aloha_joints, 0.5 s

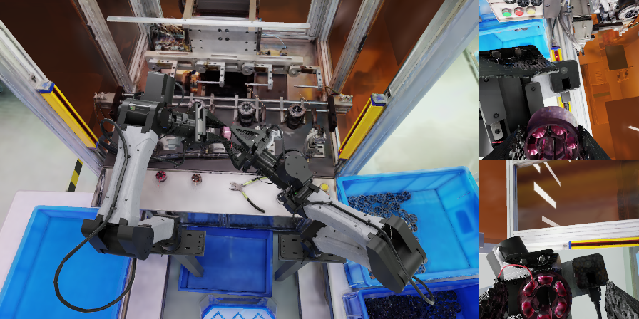R joints 46 55 22 48 -12 105, 213 42 430, 52 82 24, -5 31 -95, 68. L joints -6 69 82 -76 54 -110, 212 65 446, 18 -83 -53, 98 9 19, 35. Camera -196 6 1076, 47 1 -88, 4 -100 1
[-0.108, 1.196, 1.435, -1.327, 0.941, -1.918, 0.37, 0.801, 0.965, 0.377, 0.841, -0.214, 1.839, 0.72]

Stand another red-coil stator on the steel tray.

[-0.108, 1.196, 1.435, -1.327, 0.941, -1.918, 0.25, 0.801, 0.965, 0.394, 0.841, -0.214, 1.839, 0.68]
